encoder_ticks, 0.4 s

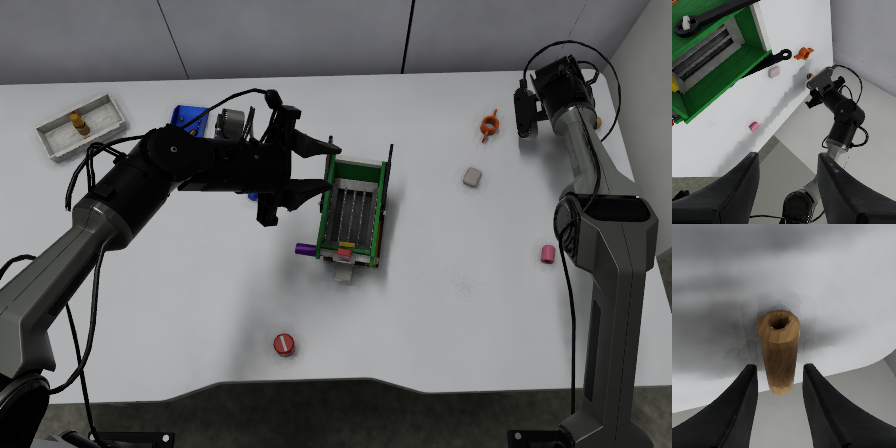R joints -3 150 -131 -37 62 -79, 567 -433 31, 22 -49 -85, 97 4 23, 30. L joints -22 94 -73 -54 44 -43, 348 20 256, 33 -76 -56, 66 -24 71, 42. Camera 9 2 853, 40 0 -92, -1 -100 -1
2009,3754,560,1631,2754,1151,30,1795,3118,1213,1433,2552,1561,42

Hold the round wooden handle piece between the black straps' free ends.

2004,3770,546,1631,2748,1141,30,1795,3118,1213,1433,2552,1561,41
